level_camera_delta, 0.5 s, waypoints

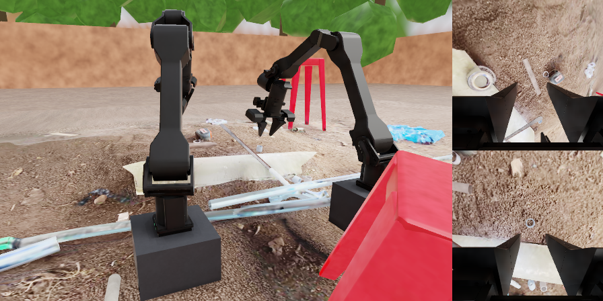R 149 221 1072, -20 95 24, 89 7 45, 43. L -152 127 997, -11 88 46, 15 -44 88, 51. Camera 372, 0 26 97, 100 0 0

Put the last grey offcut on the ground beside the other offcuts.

R493512509500498500500 L514595557497465465495
